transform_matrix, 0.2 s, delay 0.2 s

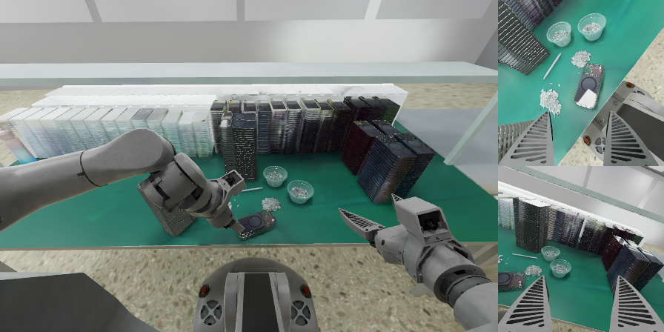R 107 -271 292, 92 -3 -40, 10 -95 30, 119. L 172 86 165, 45 -18 -88, -73 -64 -24, 100. Base. Camera -225 26 688, 78 0 -63, 0 -100 0
right matrix: 0.387 0.099 0.917 0.107 0.311 -0.950 -0.029 -0.271 0.868 0.296 -0.399 0.292; gripper: 0.119
left matrix: 0.521 -0.726 0.449 0.172 -0.743 -0.644 -0.180 0.086 0.420 -0.240 -0.875 0.165; gripper: 0.100
base: 0.000 0.000 0.000

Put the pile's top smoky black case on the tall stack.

right matrix: 0.388 0.099 0.917 0.107 0.311 -0.950 -0.029 -0.271 0.868 0.296 -0.399 0.292
left matrix: 0.512 -0.783 0.353 0.176 -0.789 -0.592 -0.167 0.070 0.340 -0.193 -0.920 0.146; gripper: 0.101
